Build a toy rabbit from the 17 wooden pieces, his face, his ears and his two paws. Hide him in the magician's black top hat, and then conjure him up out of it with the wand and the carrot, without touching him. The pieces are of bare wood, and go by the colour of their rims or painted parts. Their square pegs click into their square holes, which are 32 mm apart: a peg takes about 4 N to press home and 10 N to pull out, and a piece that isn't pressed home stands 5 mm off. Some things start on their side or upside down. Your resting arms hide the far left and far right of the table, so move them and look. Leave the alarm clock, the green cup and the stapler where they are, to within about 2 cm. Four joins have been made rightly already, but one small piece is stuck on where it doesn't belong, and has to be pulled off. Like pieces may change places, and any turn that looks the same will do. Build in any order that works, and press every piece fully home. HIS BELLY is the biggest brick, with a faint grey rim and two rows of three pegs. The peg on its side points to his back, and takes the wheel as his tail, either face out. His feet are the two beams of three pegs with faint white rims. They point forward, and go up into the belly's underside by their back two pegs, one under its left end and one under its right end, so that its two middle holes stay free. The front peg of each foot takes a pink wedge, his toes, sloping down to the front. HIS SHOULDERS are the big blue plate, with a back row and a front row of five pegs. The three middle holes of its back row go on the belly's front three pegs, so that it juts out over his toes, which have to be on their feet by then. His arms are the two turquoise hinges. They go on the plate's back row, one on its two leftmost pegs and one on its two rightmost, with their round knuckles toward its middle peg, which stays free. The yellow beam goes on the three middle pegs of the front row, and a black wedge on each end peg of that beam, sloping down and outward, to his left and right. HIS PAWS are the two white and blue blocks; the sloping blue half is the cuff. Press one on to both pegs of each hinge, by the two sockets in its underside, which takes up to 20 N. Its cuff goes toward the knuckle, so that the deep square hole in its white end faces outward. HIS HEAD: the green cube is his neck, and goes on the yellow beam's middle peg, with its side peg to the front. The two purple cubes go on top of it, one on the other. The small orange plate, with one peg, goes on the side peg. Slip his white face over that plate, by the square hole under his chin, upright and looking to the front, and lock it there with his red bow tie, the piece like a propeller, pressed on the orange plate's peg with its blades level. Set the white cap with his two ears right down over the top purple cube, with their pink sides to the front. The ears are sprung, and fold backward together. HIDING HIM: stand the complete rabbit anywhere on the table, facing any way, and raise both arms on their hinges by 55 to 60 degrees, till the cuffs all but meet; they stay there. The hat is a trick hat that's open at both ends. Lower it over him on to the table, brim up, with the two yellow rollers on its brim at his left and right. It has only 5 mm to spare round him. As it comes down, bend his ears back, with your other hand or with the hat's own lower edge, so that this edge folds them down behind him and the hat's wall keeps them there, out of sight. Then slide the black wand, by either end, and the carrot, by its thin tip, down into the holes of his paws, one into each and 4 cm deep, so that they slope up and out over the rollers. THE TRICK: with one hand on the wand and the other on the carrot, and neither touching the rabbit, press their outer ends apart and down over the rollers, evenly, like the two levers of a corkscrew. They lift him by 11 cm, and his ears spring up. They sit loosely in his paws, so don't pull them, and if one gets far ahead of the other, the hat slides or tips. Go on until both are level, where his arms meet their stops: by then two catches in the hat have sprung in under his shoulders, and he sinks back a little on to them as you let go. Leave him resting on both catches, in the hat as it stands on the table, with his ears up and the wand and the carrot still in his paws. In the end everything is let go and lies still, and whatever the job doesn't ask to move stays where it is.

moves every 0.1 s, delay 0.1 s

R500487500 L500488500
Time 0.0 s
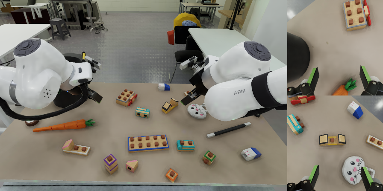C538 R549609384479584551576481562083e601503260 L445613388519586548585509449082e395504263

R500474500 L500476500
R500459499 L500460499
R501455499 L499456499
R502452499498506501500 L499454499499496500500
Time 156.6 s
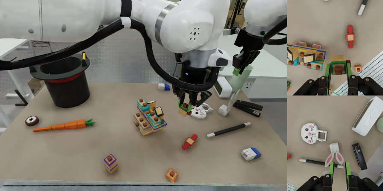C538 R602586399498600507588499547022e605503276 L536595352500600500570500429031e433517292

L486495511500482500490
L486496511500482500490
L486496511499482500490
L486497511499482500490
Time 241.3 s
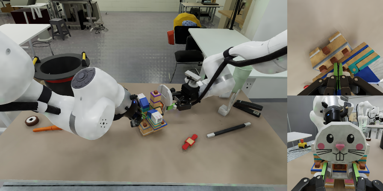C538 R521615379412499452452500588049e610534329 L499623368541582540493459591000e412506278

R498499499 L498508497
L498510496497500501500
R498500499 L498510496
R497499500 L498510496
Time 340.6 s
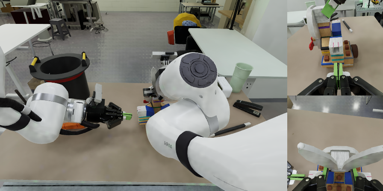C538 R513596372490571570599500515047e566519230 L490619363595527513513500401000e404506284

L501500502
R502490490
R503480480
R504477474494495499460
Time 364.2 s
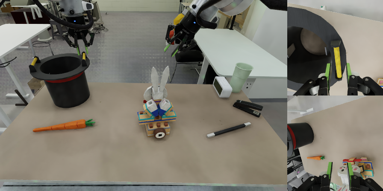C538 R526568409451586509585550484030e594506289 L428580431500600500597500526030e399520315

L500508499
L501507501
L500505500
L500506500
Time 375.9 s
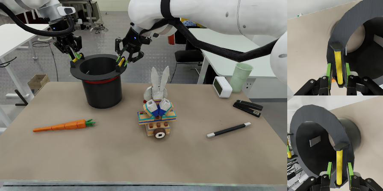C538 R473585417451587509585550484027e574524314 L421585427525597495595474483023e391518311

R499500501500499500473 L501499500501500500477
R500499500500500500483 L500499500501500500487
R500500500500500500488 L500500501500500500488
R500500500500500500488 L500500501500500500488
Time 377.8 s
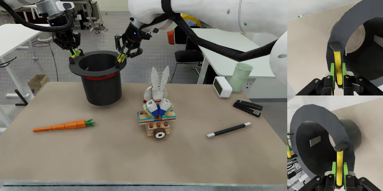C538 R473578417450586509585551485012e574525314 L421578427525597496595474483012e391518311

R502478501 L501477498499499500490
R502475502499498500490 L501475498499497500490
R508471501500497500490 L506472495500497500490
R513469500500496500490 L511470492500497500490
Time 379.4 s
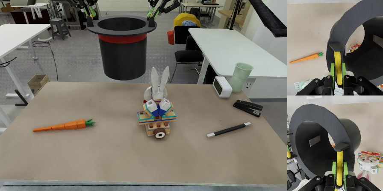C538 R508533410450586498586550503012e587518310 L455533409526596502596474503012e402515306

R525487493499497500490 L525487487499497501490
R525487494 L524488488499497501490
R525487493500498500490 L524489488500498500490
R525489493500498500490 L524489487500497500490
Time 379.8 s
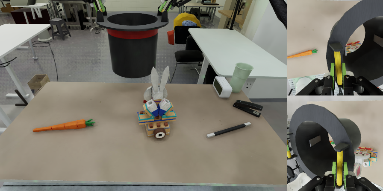C538 R517528408450587496586550506012e590516309 L465528404526597502596474506012e406515306

R524490493500497500490 L523490488
R524488492499497500490 L523490487499497501490
R524489491499497500490 L524489486499497500490
R523489492 L523490487
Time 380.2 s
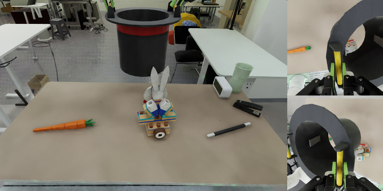C538 R528524405451587494586550511012e593514306 L475523399526597503596474512012e409516306

R523489488500498501490 L522491484500498500490
R523491484 L522492481
R518494487 L517493484
R510500480 L509500479
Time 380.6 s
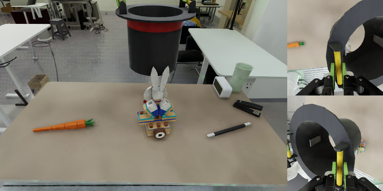C538 R537519399450586493585550513012e596511299 L485519392526597504596474513012e411514302

R503508473 L502506472
R504512467 L503511465
R506510468 L504513468
R505514476 L504515475
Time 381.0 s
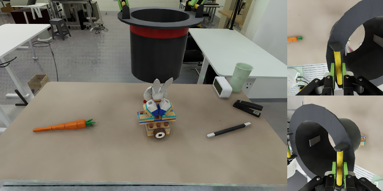C538 R539522387451587493586550513012e597505285 L486522379525597504596475513012e409508290

R504515480 L503515479
R502509488 L501509486
R501508490 L500508489
R501509491 L500508490
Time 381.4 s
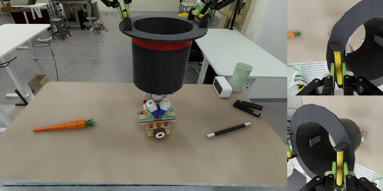C538 R539527380450586493585550513012e596503274 L487527373525597504596474513012e408505278

R502510490 L501510489
R502505493 L501506491
R501504496 L500505494
R500506497 L500506496
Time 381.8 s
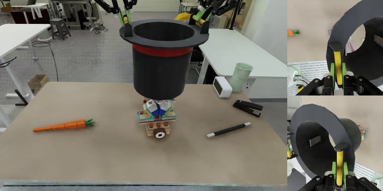C538 R540530377450586492585550513012e596503270 L488530370525597504596474513012e408505274

R501507496 L500506495
R501506496 L500505494
R501506496e504500495 L500506495
R500505497e504500497 L499506496
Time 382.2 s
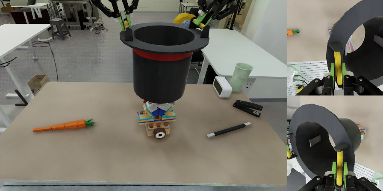C538 R540532375450586492585551513012e596503268 L488532368525597504596475513012e408505272

R501503498 L500503497
L499500498
hold
hold
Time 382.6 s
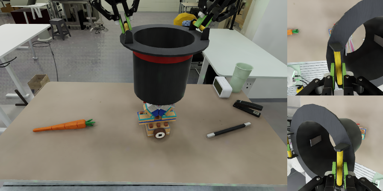C538 R540533375450586493585551513012e597502267 L488533368525597504596474513012e408505270

hold
R500509500 L499508499
R500516500500499500490 L500516499
R500524501 L500524499500499501490
R500526501500499501490 L500525499
R500528499 L500527499
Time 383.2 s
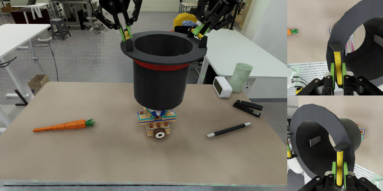C538 R540540375450586492585551513012e597502266 L488540367525597504596475514012e408504268

R500529499 L500528499
R500529499 L499529499
R499529500 L499529499
R500528500 L500528500
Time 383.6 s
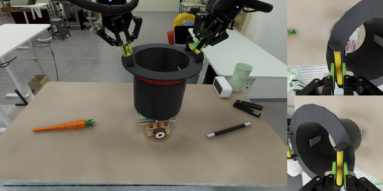C538 R540554375450586491585551513012e597502264 L488554367525597504596475514012e408504264

R500526500 L500526500
R500523500 L500523499
R499521499 L499521499
R499520499 L499520499
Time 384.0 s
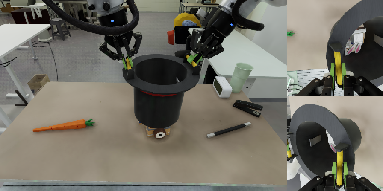C538 R540564375450586491585551513012e597502263 L488564367525597504596475514012e408504263

R500519500 L500519499
R500518500 L500518499
R500517500 L500517499
R499517500 L499517500
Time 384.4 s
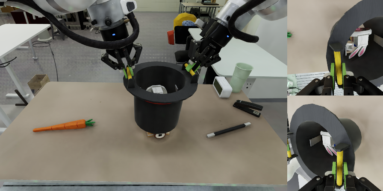C538 R540572375450586492585551513012e596502264 L488572367525597504596475514012e408504262

R500517500 L500516500
R500516500 L500515500
R500514501 L500514500
R499508501 L499508500
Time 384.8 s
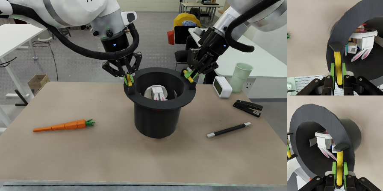C538 R540579375450586492585551513012e596502264 L488578367525597504596475514012e408504262

R500507501 L500507500
R500507500 L500507500
R500508500 L500508500
R500507500 L500507500
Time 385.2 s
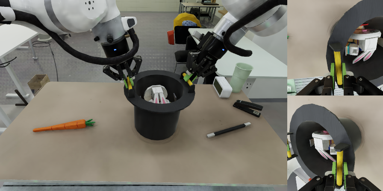C538 R540582375450586492585551513012e596502265 L488581367525597504596475514012e408504263

R500506501 L500506500
R500506500 L500506500
R500505501 L500505500
R500505500 L500504500
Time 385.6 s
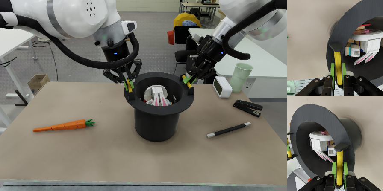C538 R540584375450586492585551513012e596502265 L488583367525597504596475514012e408504263

R500504500 L500504500
R500503500 L500503500
hold
hold
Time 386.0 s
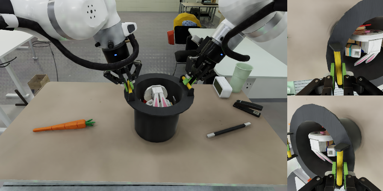C538 R540585375449586492585551513012e596503265 L488584367525597504596475514012e408504263

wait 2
L500500500
R500500500 L500499499
R500500500500500500514 L500499499500500500514
R500500500500500500514 L500499499500500500514
R500500500500500500514 L500499499500500500514
R500499500500500500506 L500499499500500500506
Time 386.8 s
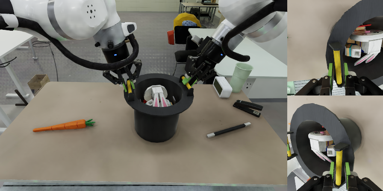C538 R541585375449586492585551513026e596502265 L488584367525597504596475514026e408504263

hold
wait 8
R507489501 L496487499
R513478502 L493473499
R524469501496506498500 L488467505498493504522
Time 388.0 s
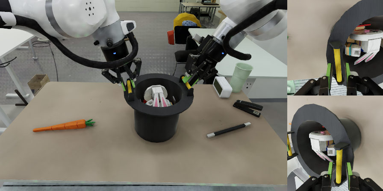C538 R542582375449586492585551514026e597502265 L487581367525597504596475514026e408504263

R530470500493512496500 L486474511495485507522
R534479500493512495500 L486487519495485508519
R533487499493511496500 L487492521496487506510
R527494499495509497500 L488496517497489505500
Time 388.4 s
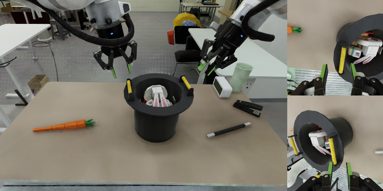C538 R557571375453588492588546493026e597502262 L480571373515599502592485536048e408505267

R527500499495509497500 L485501512498489506500
R530506497495511496500 L482507510498488506500
R529509498495510497500 L483509509498490505500
R528511499496510497500 L483511508499489505500
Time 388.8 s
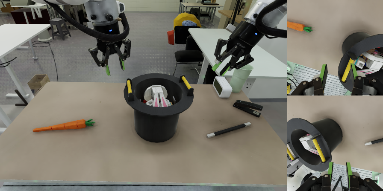C538 R569572374456589492588541476026e598503261 L473573377508600501586493551048e408505271

R529513498495510496500 L482513506499488507500
R528513498496509497500 L484513504499489506500
R527514499496510497500 L485515505499489505500
R527515499495511496500 L483516505500488506500
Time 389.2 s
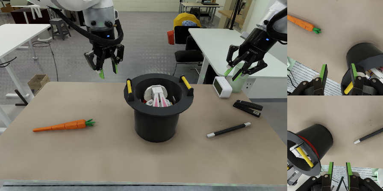C538 R581577374459591492585535460026e598502261 L466579379499600499575501566048e408505273

R526516499496509496500 L484515503500489506500
R525517500496510497500 L486515502500489506500
R527519500496512497500 L484517502500488506500
R525518500497510497500 L486517502500490506500
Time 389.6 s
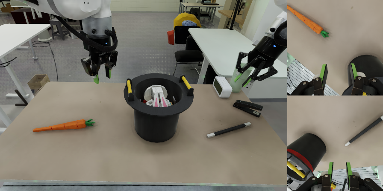C538 R593584373462592492578527444026e598502262 L459585379490600498562508578048e408505275

R524519500497509497500 L487517502501489506500
R523521500496511496500 L486518501502488506500
R523522500496510497500 L488518500502490506500
R521523500497510497500 L488519499502489506500
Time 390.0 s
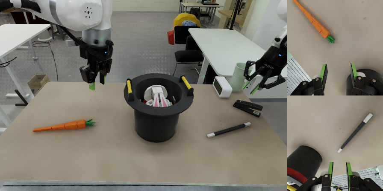C538 R603593372465593492570520431026e599502264 L453593379482598497547511588048e408505276

R521525500496511496500 L489519498502488506500
R519525500497510496500 L490519498502490506500
R517526501497510497500 L491519498502490506500
R516528501497512496500 L491520497503488507500
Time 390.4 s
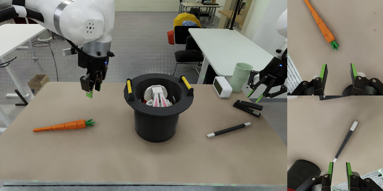C538 R611602372469595492559512420026e600502268 L448600377474597496530512595048e408505278

R514528499497510496500 L492520497502489506500
R513529500497510497500 L493520497503490506500
R513530501497512497500 L493520496504489506500
R513529501498510496500 L494520495504490506500
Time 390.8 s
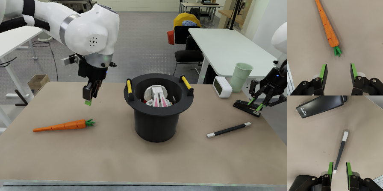C538 R617614371472596492544505410026e602503272 L444608375466594494512510599048e408506281

R508530500498508496500 L494521495503490506500
R503527499498508497500 L494518497503491506500
R503527499498507498500 L495517497503492505500
R503519500499505498500 L497511498503494503500
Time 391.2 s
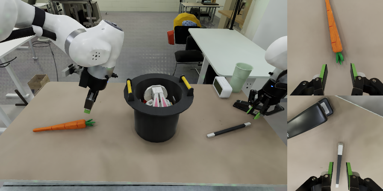C538 R619626371475596491533500406026e604503277 L442616373460591493497507600048e408507284

R501507501 L497511499503496503500
L496512500502496503500
L497513500502497503500
L497509501502497502500
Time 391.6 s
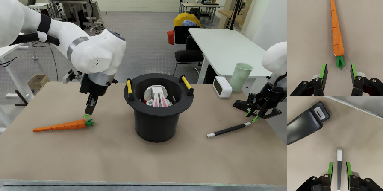C538 R620628371476597492532500405026e604504279 L440621372456590492490504599048e408507286

L498506500502498501500
L498506500501498501500
L498507500501498502500
L498508501501498502500
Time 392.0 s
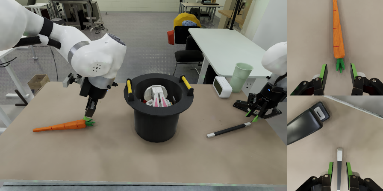C538 R620628371476597492532500405026e604504279 L438623371455589492486502599048e407507287

L499506501
L499502501
hold
hold
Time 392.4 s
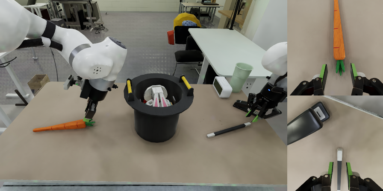C538 R620628371476597492532500405026e604504279 L438624371454589492485501599048e407508289

hold
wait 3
R498508499 L496508500
R496517498 L492516499
R495519499 L493517499
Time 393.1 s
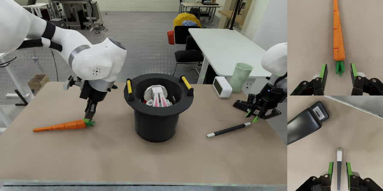C538 R619631370476597492531500405026e604504279 L436627371454588492486501599048e407508289

R496514501 L496511501
R498507501 L496510501
R498507500 L492516499
R498506500 L492518499
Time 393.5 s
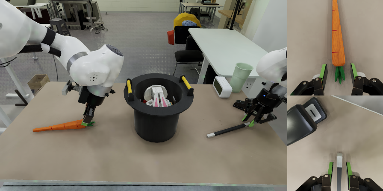C538 R618635370476597492531500405026e605504282 L434633370454588492486501599048e406508291

R498504501 L494514500
R499502501500500501474 L497506501
R500501501500500501474 L498505500
R500501501500500500477 L499503501501500500460
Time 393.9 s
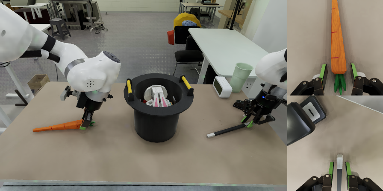C538 R617637370475597492531500405014e605504282 L432636370454588493486501599048e406509293

R501500501500500500487 L500502501501500500460
R501500500500500500489 L500501500500500500460
R500500500500500500489 L500500500500500500465
R500500500500500500489 L500500500500500500470
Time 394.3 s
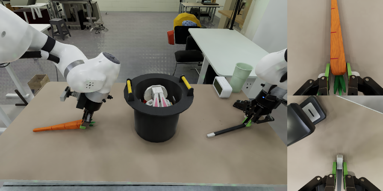C538 R617636370475597492531500405011e605504282 L432637370454589493486500599030e406509293

L500500500500500500470
L500500500500500500470
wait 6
R500496500
R500492500
R500485499 L500496500
R500481499 L500492500
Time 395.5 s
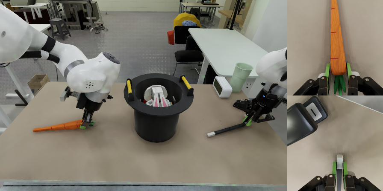C538 R617634371475597492531500405011e605504281 L432637370454589493486500599030e406509292

R500479499 L500485500
R500479499 L501480499
R500487498 L501483499
R500496498 L500489499
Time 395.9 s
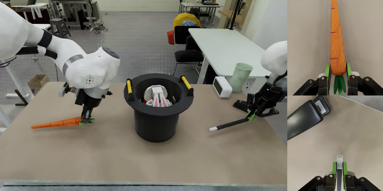C538 R617626371475597492531500405011e603503277 L432630370454588494486500599030e406508289

R501502499 L500494499
L500493500
L501491500
L501492499
